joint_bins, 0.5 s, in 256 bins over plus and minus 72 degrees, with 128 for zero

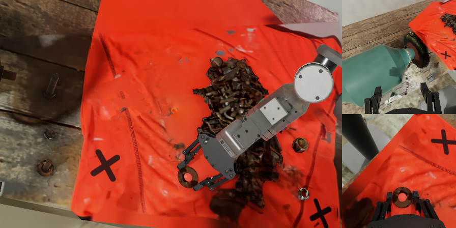R joints 94 26 -124 -67 48 -24 71, 379 -67 17, -44 43 -79, 69 72 1, 38. L joints 72 45 -110 -123 -59 59 -64, 256 433 298, 75 -32 -58, -38 -92 2, 72. Camera 76 237 727, 48 -30 -83, 9 -92 38

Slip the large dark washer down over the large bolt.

133 131 130 121 134 143 124 124 128 128 128 128 128 128 128 255
